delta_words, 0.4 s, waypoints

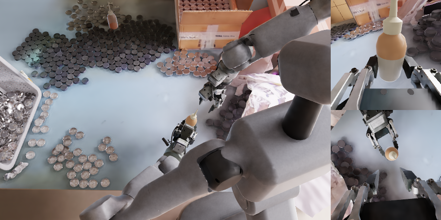R 164 1051 655, -24 97 -8, -70 -12 71, 49. L 112 1171 652, 33 35 88, 89 18 -41, 43. Camera 1243, 0 85 52, 100 0 0

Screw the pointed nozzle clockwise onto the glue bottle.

R right 12 up 49 away 6 tipaway 0 open 1 L left 69 down 3 near 11 ccw 1 close 43
